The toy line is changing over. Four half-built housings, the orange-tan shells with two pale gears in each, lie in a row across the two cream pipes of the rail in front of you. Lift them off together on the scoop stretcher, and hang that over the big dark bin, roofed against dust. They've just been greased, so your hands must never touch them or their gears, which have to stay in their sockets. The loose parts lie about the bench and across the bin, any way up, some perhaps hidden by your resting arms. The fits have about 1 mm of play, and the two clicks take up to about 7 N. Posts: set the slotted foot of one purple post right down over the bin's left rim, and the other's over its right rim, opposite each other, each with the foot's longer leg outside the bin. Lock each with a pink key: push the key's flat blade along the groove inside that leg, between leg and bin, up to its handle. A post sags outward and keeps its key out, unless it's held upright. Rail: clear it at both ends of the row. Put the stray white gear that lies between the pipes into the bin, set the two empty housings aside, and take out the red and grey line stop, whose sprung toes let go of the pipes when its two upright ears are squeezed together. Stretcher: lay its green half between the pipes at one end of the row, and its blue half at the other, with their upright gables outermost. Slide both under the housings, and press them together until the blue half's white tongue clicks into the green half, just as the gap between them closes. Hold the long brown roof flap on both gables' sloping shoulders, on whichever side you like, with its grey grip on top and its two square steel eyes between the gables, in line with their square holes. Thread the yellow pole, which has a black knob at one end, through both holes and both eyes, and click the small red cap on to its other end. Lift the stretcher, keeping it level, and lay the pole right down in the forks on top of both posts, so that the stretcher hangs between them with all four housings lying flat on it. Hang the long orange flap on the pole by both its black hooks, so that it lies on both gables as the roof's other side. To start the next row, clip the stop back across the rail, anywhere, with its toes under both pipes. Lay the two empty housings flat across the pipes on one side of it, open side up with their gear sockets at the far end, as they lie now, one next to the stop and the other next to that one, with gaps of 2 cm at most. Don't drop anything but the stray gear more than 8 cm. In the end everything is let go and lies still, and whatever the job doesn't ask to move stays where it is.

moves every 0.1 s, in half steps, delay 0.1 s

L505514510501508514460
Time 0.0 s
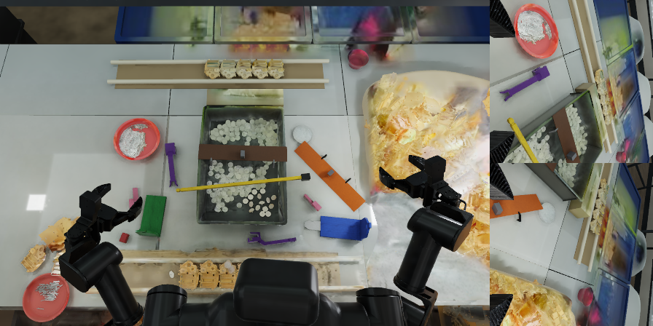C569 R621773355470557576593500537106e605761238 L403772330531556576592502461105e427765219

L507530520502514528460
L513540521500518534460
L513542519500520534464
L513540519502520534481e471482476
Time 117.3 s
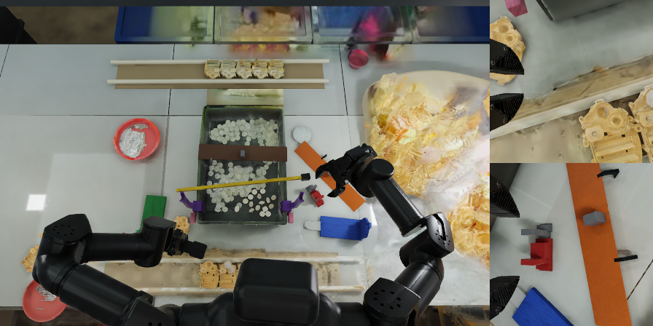C569 R573819345477597488549501413072e616735275 L440833291507600505472507404023e389703269

L551488437500478498500
L534492460498488498500
L532492460496492500500
L536490454498486504500
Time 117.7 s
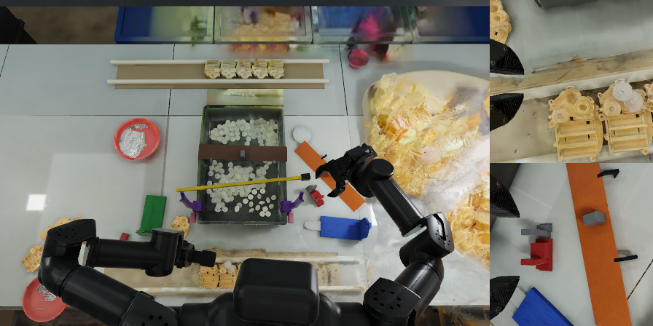C569 R573819345477597488549501413072e616735275 L447831282507600506485507401023e390708268

L553488437496486502500
L538492462496492500500
L536492466496496500500
L532492462498496504500
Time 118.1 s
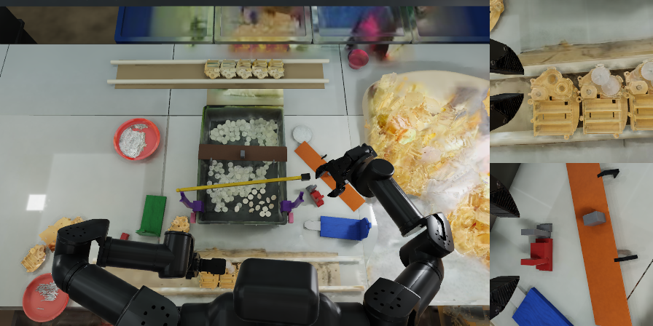C569 R573819345477597488549501413072e616735275 L453829272504600504493505400023e393716270

L540492456496496502500e524556503
L534494466
L521496481
L515496483498498500500
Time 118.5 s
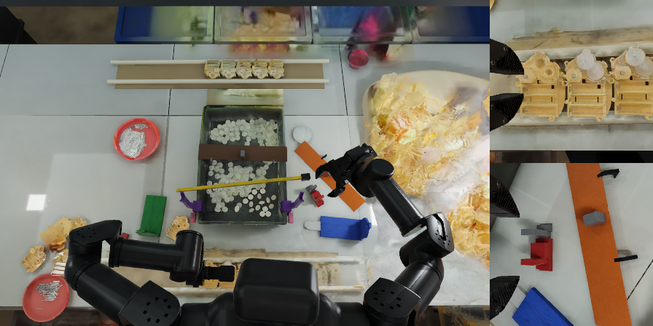C569 R573819345477597488549501413072e616735275 L459828265502600503496503400023e397725271

L513496483
L517498485498500500500e519508521
L513498487e519500527
L508500496
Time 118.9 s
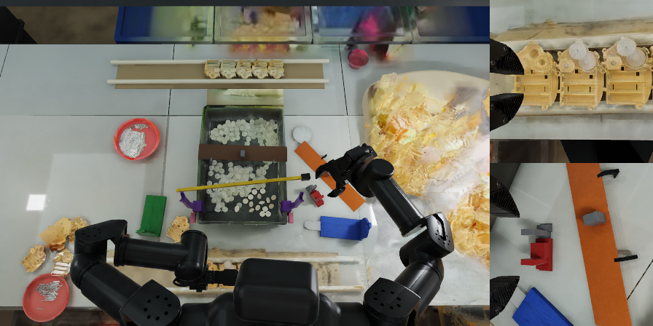C569 R573819345477597488549501413072e616735275 L462827262501600502497502400023e399727272

L506500492498500502500
L507498490
L510498493e515494523
L508500494e516488527
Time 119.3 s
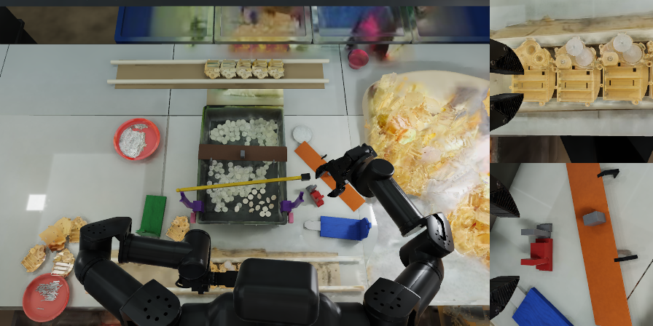C569 R573819345477597488549501413072e616735275 L463827260500600501497501400023e401728275

hold
hold
hold
hold
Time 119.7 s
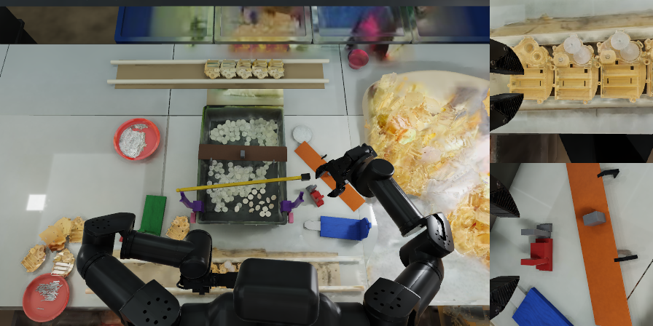C569 R573819345477597488549501413072e616735275 L464827260500600501497501400023e402727277

hold
L502504500
L502508500
L500510498
L500512496e509492514
L500512496e511490517
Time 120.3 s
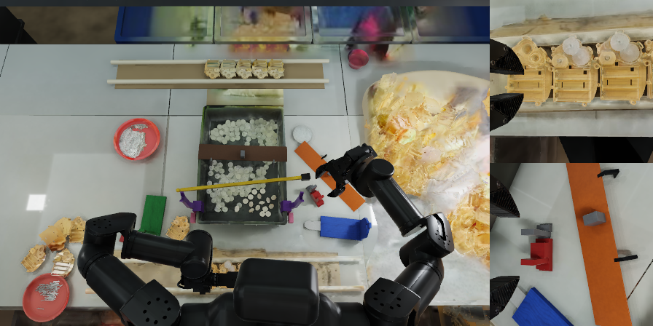C569 R573819345477597488549501413072e616735275 L464828260500600501497501400023e403727278

L496512502
L498512500
L500510498
L500510498
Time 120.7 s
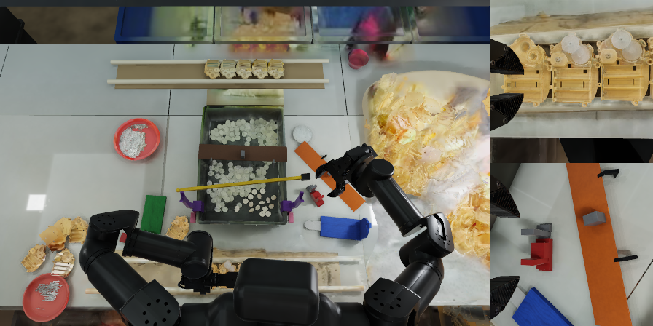C569 R573819345477597488549501413072e616735275 L464830260500600501497501400023e404726280

L500512496
L500512496e509496512
L500512496e509496512
L498510500
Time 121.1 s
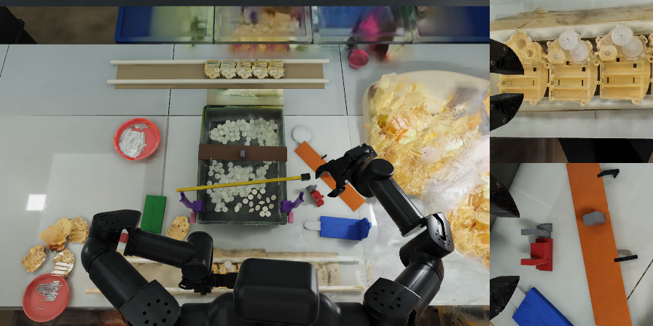C569 R573819345477597488549501413072e616735275 L464833259501600501497501400023e405727281

L498510500
L500512498
L500512496
L500512496
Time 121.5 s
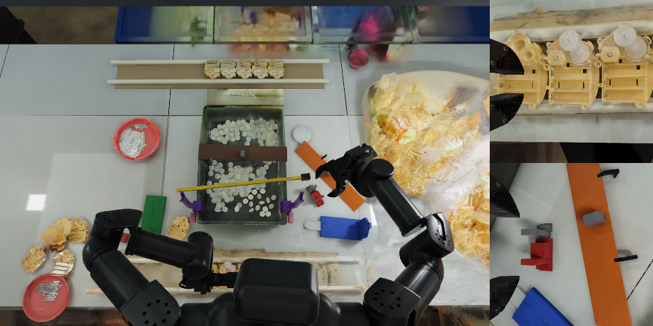C569 R573819345477597488549501413072e616735275 L464835260500600501497501400023e406727281

L500512496
L500512496
L500512496
L500510496
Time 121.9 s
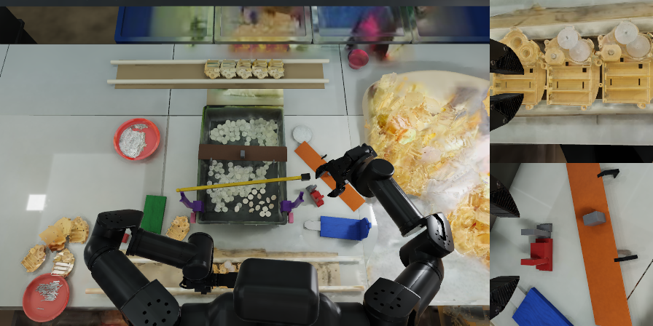C569 R573819345477597488549501413072e616735275 L464837260500600501497501400023e407728281

L500510496
L500506496
L500504496
hold
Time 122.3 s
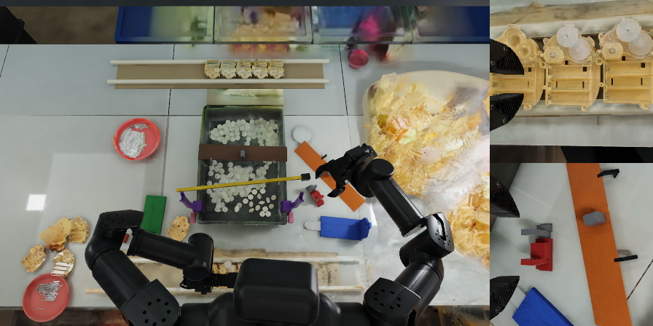C569 R573819345477597488549501413072e616735275 L464838260500600501497501400023e407729281

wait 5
Le489516477
Le477530453
Le475536441
Le481530453
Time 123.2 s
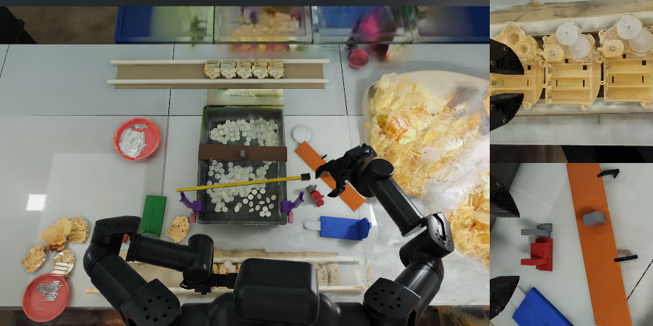C569 R573819345477597488549501413072e616735275 L464839259500600501496501400023e405732277

L496498502
L490498507
L490500507
L494500502
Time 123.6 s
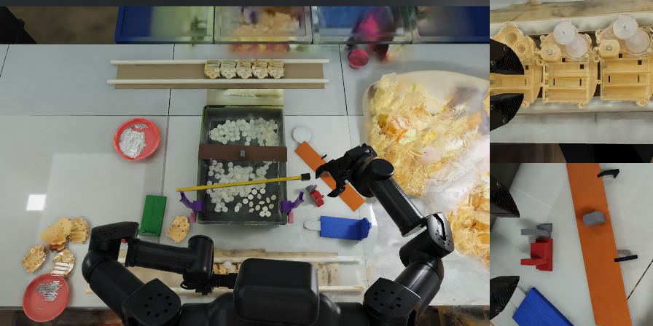C569 R573819345477597488549501413072e616735275 L465839259501600501497501400023e404734273

hold
hold
hold
hold
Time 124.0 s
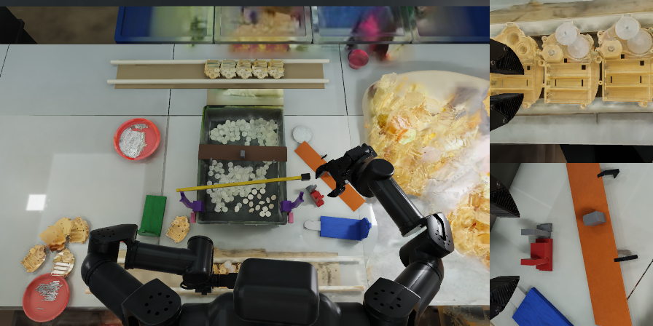C569 R573819345477597488549501413072e616735275 L464839259500600501497501400023e403735272

hold
hold
L498500502500500500477
L498500502500500500477
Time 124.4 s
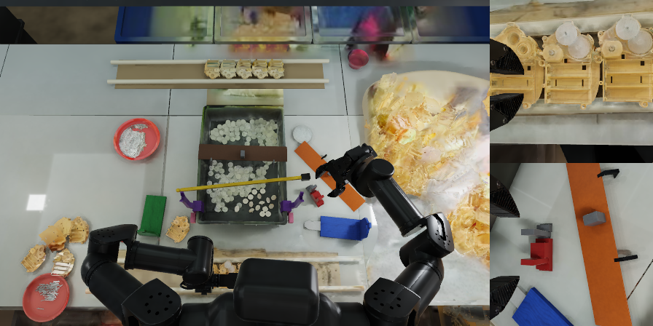C569 R573819345477597488549501413072e616735275 L464839259500600501497501400020e403735271

L500500500500500500485
L500500500500500500485
L500500500500500500485
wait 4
L486482499
L470462500
L464438504
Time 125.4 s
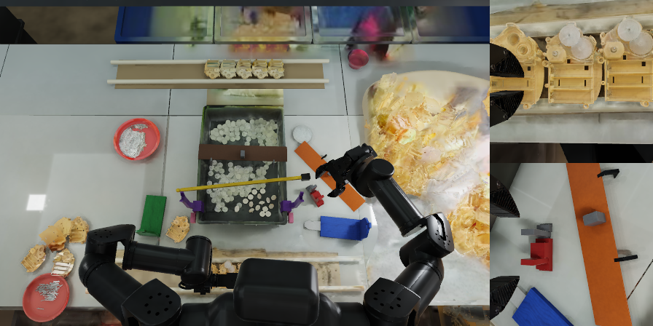C569 R573819345477597488549501413072e616735275 L462836259500600501497501400016e401732271

L468420508
L465414520502494498490e453418487
L456414534506486496490e442398465
L450440537512476491490
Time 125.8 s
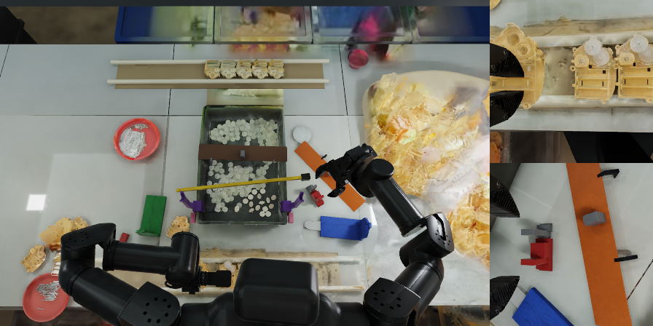C569 R573819345477597488549501413072e616735275 L455821261501600500500500400016e392720266

L456466532513470489490
L445482521509472489490
L440486531511476487490
L441488521509480489490
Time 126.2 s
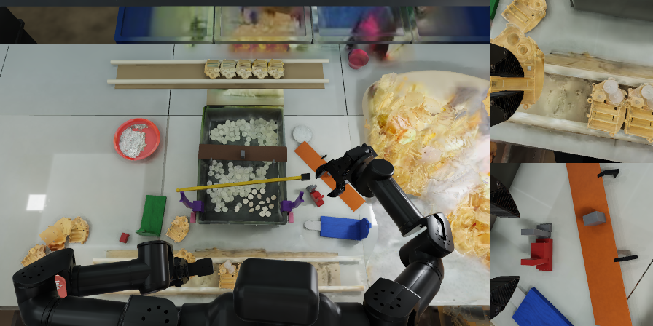C569 R573819345477597488549501413072e616735275 L444814269508599510518509402016e381706244

L441494519510484491490
L437498525511486489490
L428500530512484491490
L426502532510488493490
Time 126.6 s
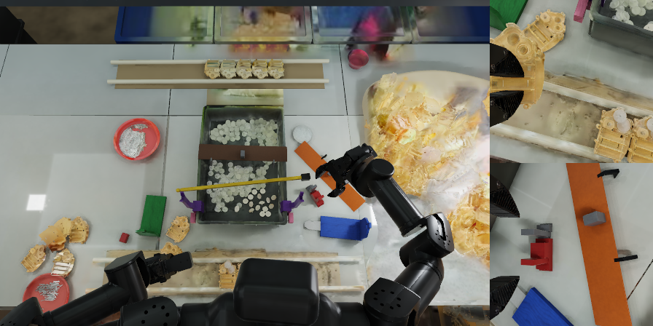C569 R573819345477597488549501413072e616735275 L434813274515597519530514406016e381698218

L428502536510494495490
L424502536510496497490
L451502521506498500490
L451502521506500500490
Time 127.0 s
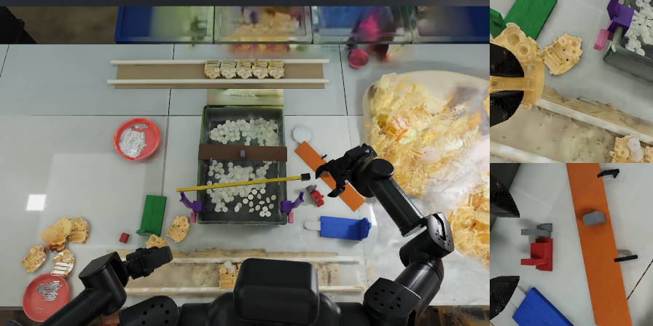C569 R573819345477597488549501413072e616735275 L421813281518595526534519408016e383694209

L445502529508502498490
L422504534508500500490
L451500523
L451500525504504504490
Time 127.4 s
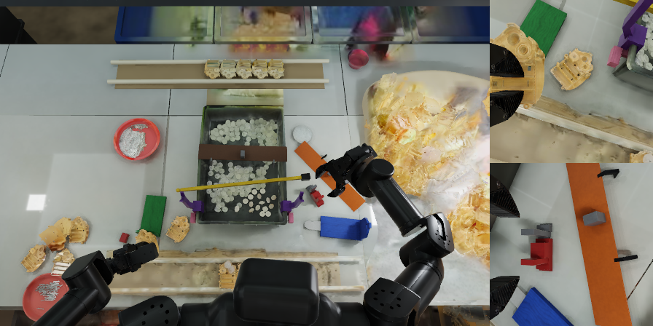C569 R573819345477597488549501413072e616735275 L411814286520593530533522408016e383693208

L446500531504508502490
L426502538504506504490
L451500527
L455500526502506504490
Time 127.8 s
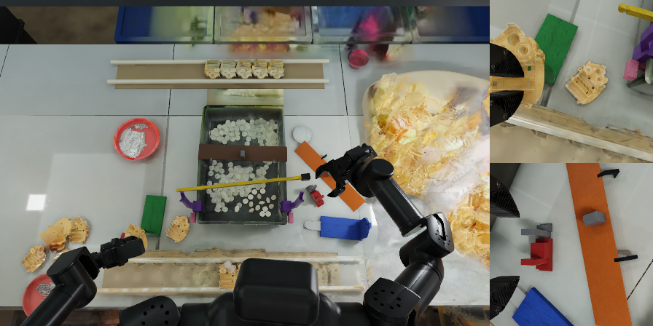C569 R573819345477597488549501413072e616735275 L400814291520593532530525408016e383694210

L448502531502510504490
L428502540502510508490
L455500524500506506490
L455502526496508506490
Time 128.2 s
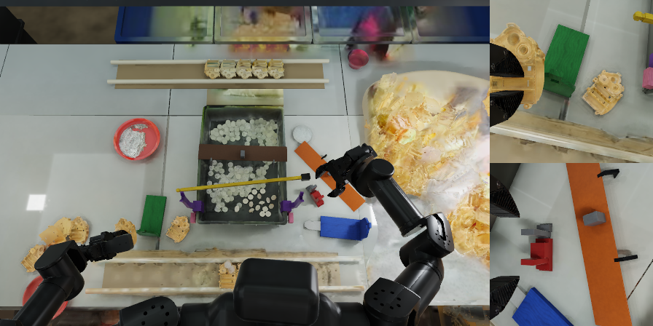C569 R573819345477597488549501413072e616735275 L390814296519593531523526406016e381696215

L446504531492514508490
L430502542495514512490
L432506540491512515490
L432512538487512515490
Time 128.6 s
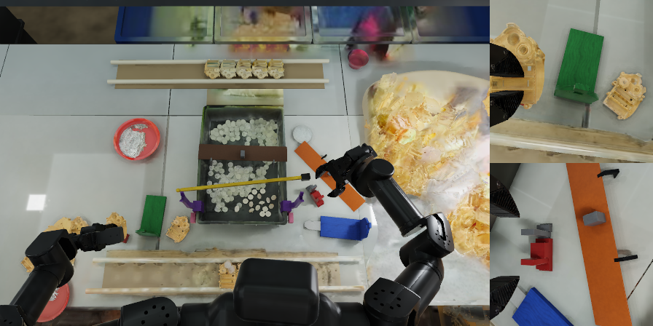C569 R573819345477597488549501413072e616735275 L380816301516596524513522403016e380698223

L436510540489514513490
L442514533483514517490
L445518527475514519490
L456534532481510515490
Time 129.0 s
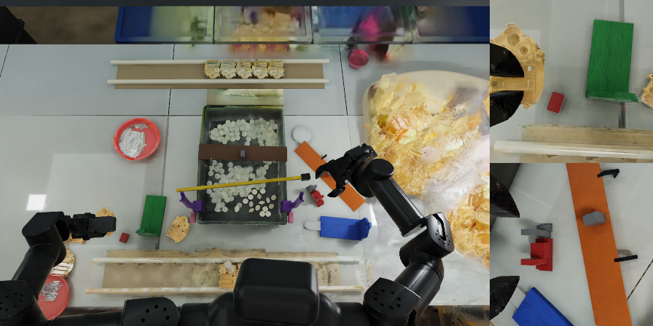C569 R573819345477597488549501413072e616735275 L367819307507599510502510401016e380702236

L454548531487506511490
L459552514488504507490
L470556506492500504490
L482556501
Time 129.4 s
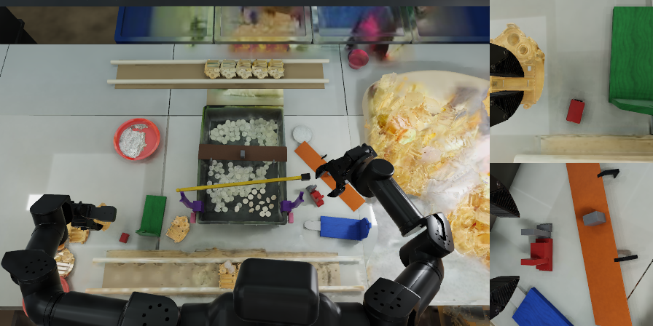C569 R573819345477597488549501413072e616735275 L360828313501600502497502400016e383709252

L490554497
L490544497
L492524496
L496520496
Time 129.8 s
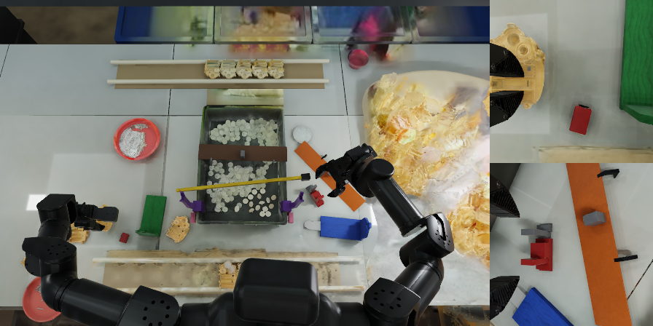C569 R573819345477597488549501413072e616735275 L358837313501600500497500400016e387715260

L498520498
L500522498
L498518498
L498516498
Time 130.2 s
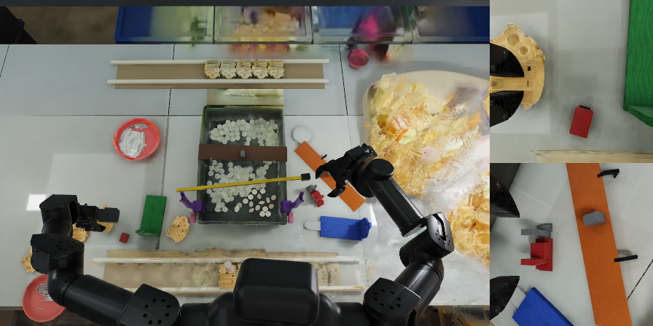C569 R573819345477597488549501413072e616735275 L358841313501600500497500400016e389718262

L500514498
L500512498
L500512498
L500512498
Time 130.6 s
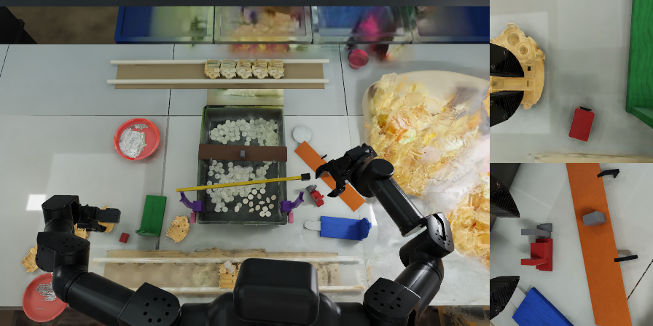C569 R573819345477597488549501413072e616735275 L358843313501600500497500400016e391721264

L500508498
L500504498
hold
hold
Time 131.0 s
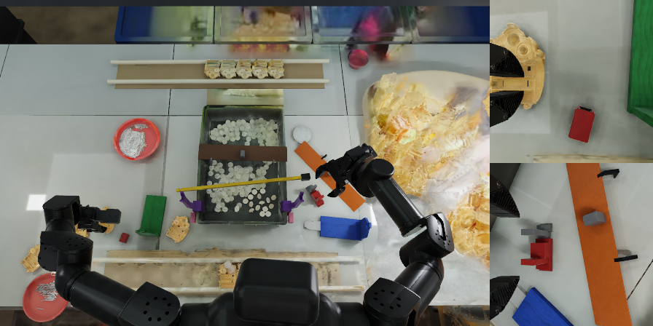C569 R573819345477597488549501413072e616735275 L358844313500600500497500400016e391722264

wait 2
R518486491504496498466 L500500500500500500514
R535472482510490495466 L500500500500500500508
R553472475514486493474 L500500500500500500506
R558478469516482493490
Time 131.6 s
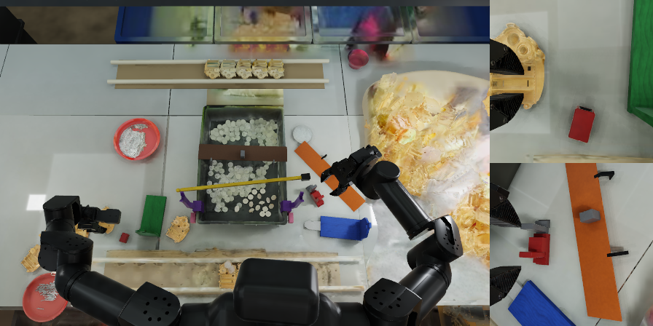C569 R578815343480598491553503415044e621732271 L358844313500600500497500400023e391722264

R549486471514486495500
R550494469512486493500 L502484500
R556500465514482491500 L502468500
R558500465514482491500 L500462500
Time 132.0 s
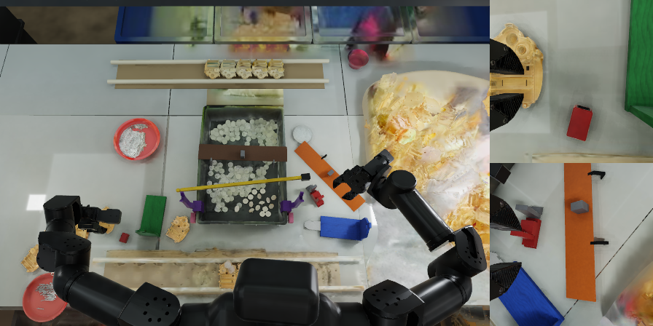C569 R589813338485599500562510422039e630726263 L358843313500600500497500400023e390721263

R558500461513480489500 L524470493499500490500
R558498459513476489500 L547478481499500482500
R548500463510482491500 L539486484499500484500
R540498466507482490500 L547486485499500482500
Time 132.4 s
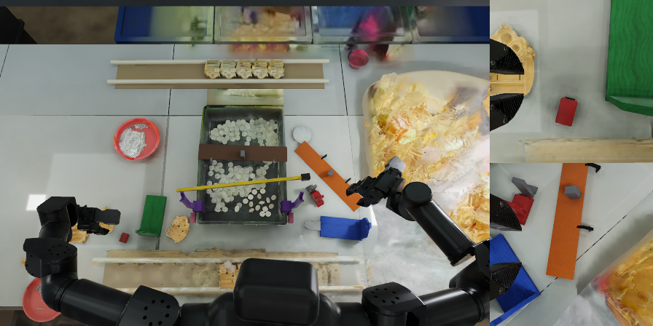C569 R601812331491599509574513433039e637718254 L364838310508600499497499400023e387715259

R538494462509478489500 L561484485499500476500
R534492466508480492500 L555486483499500478500
R530494464508480492500 L551478485499502480500
R524492465507476490500 L559468487499502476500
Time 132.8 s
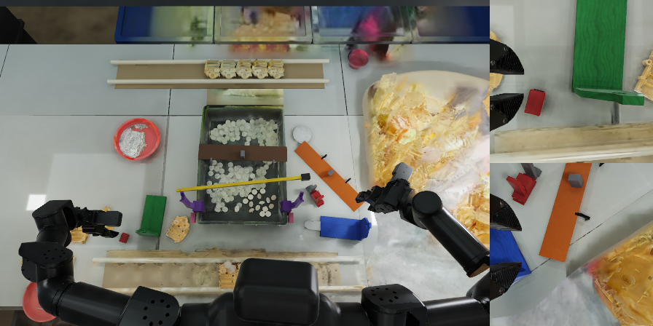C569 R608811326496599515583512445039e641710247 L375835307523597498496499400023e385714256

R524494465505478490500 L552466493501502478500
R514498469506478492500 L546458496501504480500
R514502467506478492500 L548450495501504478500
R510502467504478494500 L546450499501502480500
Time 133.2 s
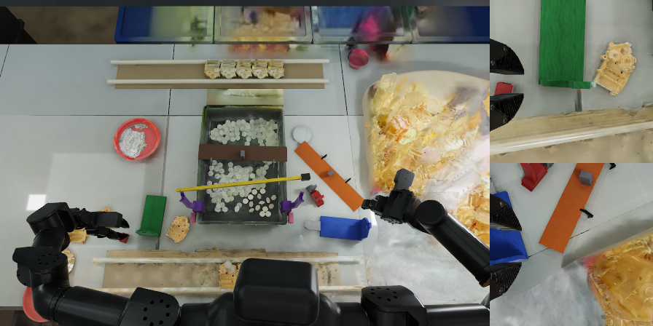C569 R613809320500598521591508460039e643703243 L386828304538592496494499400023e384712253

R506512466504478492500 L546460499501504484500
R502520470504478492500 L546468499501504488500
R496524468502480496500 L542474500501502490500
R499516478500486496500 L528482500502502492500
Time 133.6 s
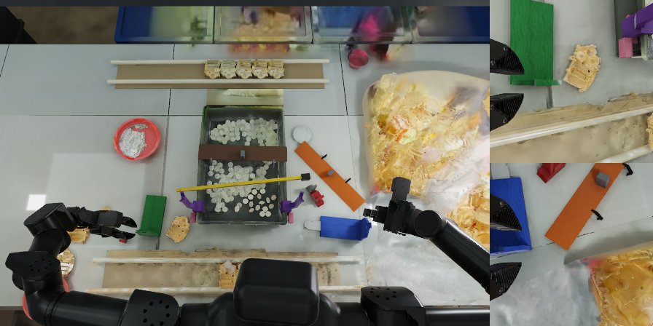C569 R614811315502597524597505475039e643699240 L396821304548588495491500400023e383710251

R499518482500490496500 L520492501
R495520486500490498500 L518500499
R493522484500492498500 L518500501
R495518488500494498500 L514500501
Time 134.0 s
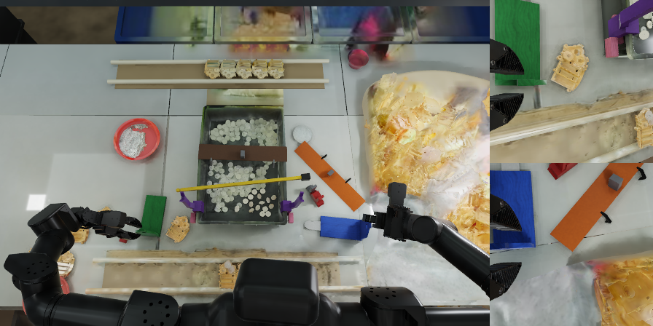C569 R614815312503597525598502483039e643699239 L401820303550586495490500400023e382709249

R495516488500494500500 L510500501
R496512492 L508500502
R498512492500496498500 L506500502
R496512492 L506500502
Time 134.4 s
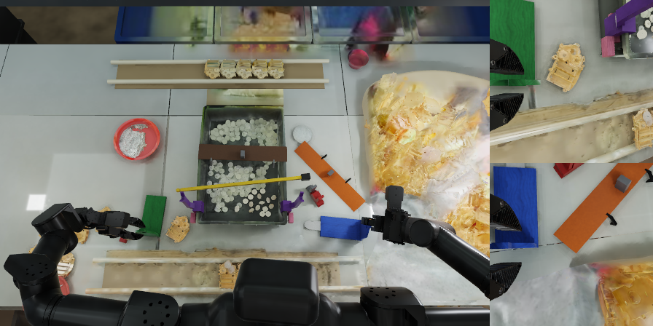C569 R614817311503597526599501486039e643700239 L403820303550586495490500400023e382709249

R493512490500494500500 L506500502
R496508492 L504498502
R498504496
R498502496 L496498502
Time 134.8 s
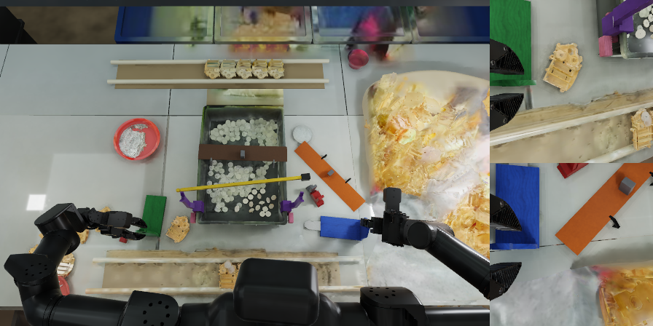C569 R613819310502596527599501489039e643700239 L405821303550586495490500400023e382708248

R500502498 L496498502
L496498502
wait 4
R500520504 L510516499500498500515
R502534508 L516530499500498500515
R500536506 L520534493498500500511
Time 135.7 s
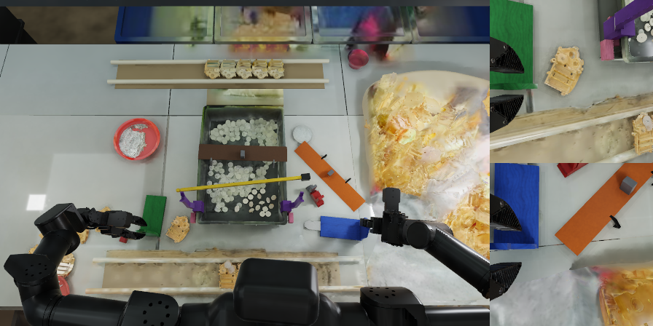C569 R613821311502596526599501489039e643702240 L405822304550586497492501400030e382709249

R502528508 L516528493
R500524506 L512524493
R500520504 L512522493
R500516504 L510518493
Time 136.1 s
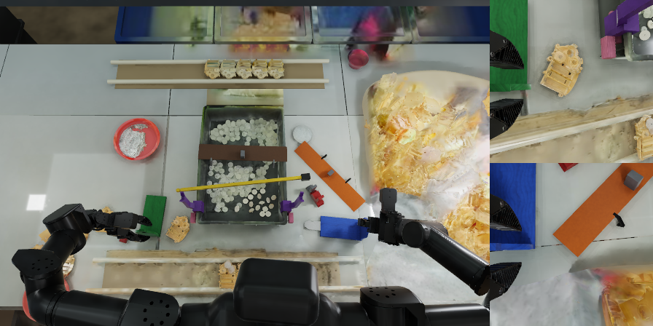C569 R613827312502596526599501489039e642707242 L408826304550586497492501400037e383711251

R502512504 L508516494
R502510504 L508514496
R500510504 L508514494
R500510504 L508514496
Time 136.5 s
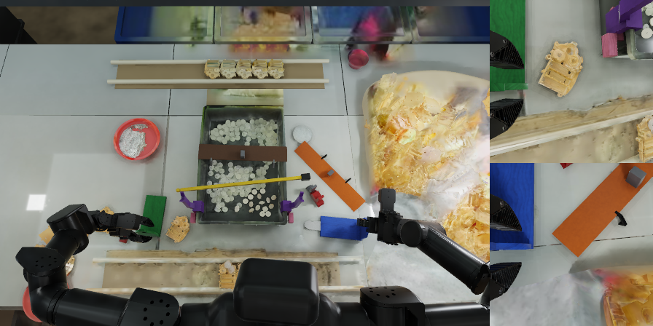C569 R614829312502596526599501489039e642709242 L409829304550586497492501400037e384712252

R500510502 L506514494
R502506502 L506508494
L504504494
L504504496
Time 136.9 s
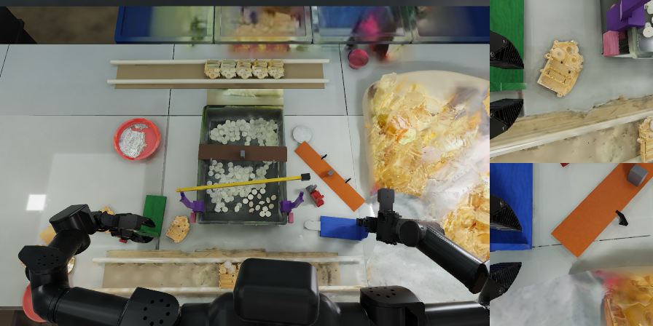C569 R614831313502596526599501489039e641710243 L410830303550586497492501400037e384713253

L502504496
L502502496
hold
hold
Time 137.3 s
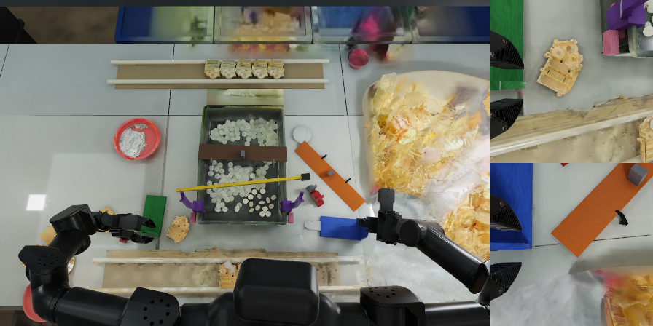C569 R614831313502596526599501489039e641710243 L410831303550586496492501400037e384713253

hold
R500500500498500500461 L500502500500502500463
R500500500498500500461 L500500500500502500463
R498498502500502500472 L500500500500500500473
R500498502502502500491 L500500500500500500492
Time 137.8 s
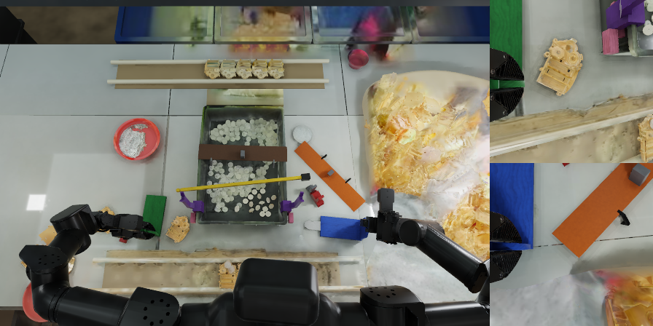C569 R614831313502597525599501489009e641711243 L410831303550586496491501400008e384713253

R498500500500500500493 L500500500500500500493
R500500498498500500493 L500500500500500500493
R500500500500500500493
hold
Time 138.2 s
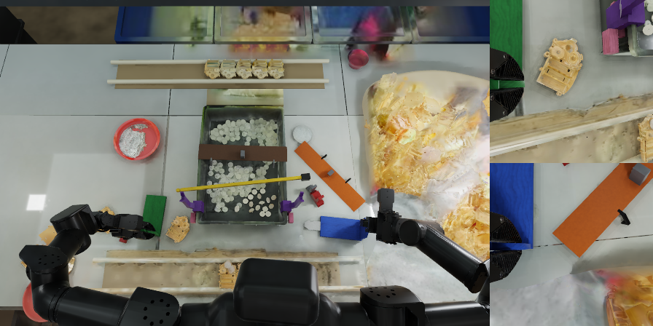C569 R614831312502597525599501489008e641711243 L410831303550586496491501400008e384713253

hold
hold
hold
R500478498 L500474500
R498454496 L500448500
